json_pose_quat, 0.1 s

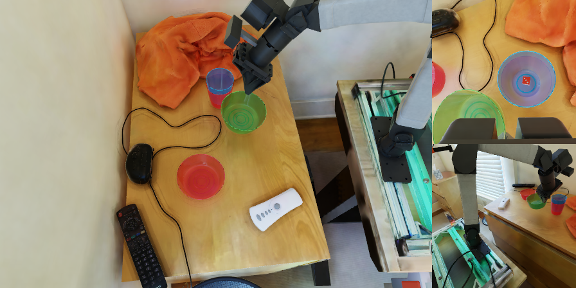R 394 -102 105, 53 15 -84, -8 -97 -22, 1. Camera 456 365 694, 3 -46 -89, -100 -6 0
{"arm": {"position": [0.394, -0.102, 0.105], "rotation": [0.098, -0.956, 0.067, -0.270], "gripper": 0.001}}

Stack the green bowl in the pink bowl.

{"arm": {"position": [0.433, -0.043, 0.119], "rotation": [0.122, -0.962, 0.014, -0.245], "gripper": 0.000}}
